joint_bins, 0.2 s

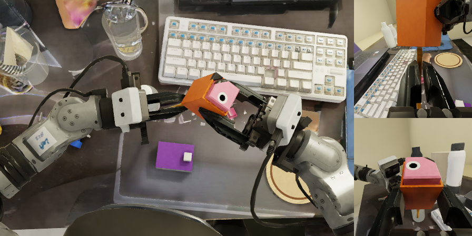R joints -15 -47 24 -17 55 -6 37, 256 -31 209, 36 92 13, 93 -35 -10, 42. L joints -26 56 -40 -10 -38 -14 -30, 259 7 154, 29 -96 -6, -94 -27 -19, 7. Camera 100 0 729, 23 3 -97, 14 -99 0

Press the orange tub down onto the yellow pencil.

129 127 131 129 126 131 126 0 129 128 128 127 129 128 129 0
